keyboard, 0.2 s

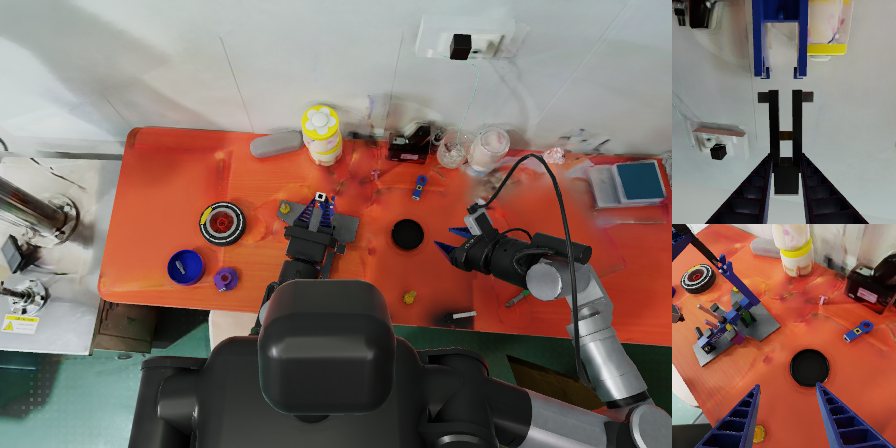R 249 993 293, -59 63 51, 74 17 65, 50. L -35 985 374, 25 4 97, -97 1 25, 26. Camera 1244, 0 95 31, 100 0 0

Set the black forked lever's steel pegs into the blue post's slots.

L> d3 f3 w1 x26
